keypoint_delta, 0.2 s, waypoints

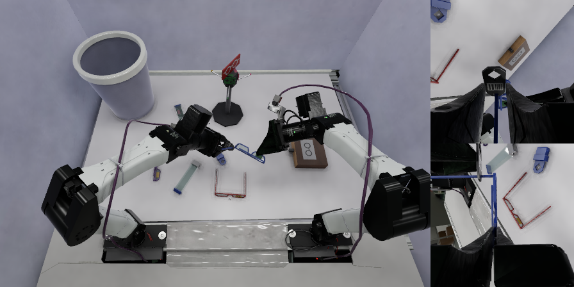R 143 668 349, -87 50 6, 47 76 46, 3. L 28 677 378, 47 75 46, 39 -64 66, 25. Camera 851, 0 87 49, 100 0 0

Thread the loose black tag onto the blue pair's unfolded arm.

R500500500502503502498496498 L501501501490516483510484516
